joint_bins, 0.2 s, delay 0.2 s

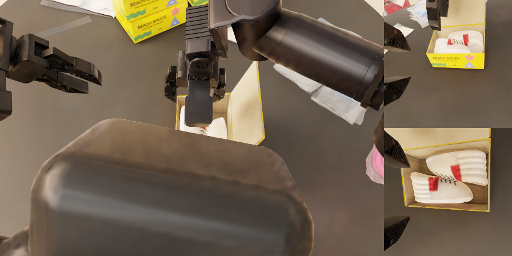R joints -91 -11 94 -76 23 -35 71, 465 80 176, 20 11 -97, -24 97 6, 76. L joints 2 103 -8 -109 -24 -43 -15, 404 287 239, 35 -54 -76, -19 75 -63, 40. Camera 20 -37 833, 49 13 -86, 26 -97 0

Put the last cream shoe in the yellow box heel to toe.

120 107 117 113 111 126 132 211 139 129 141 122 133 135 118 91
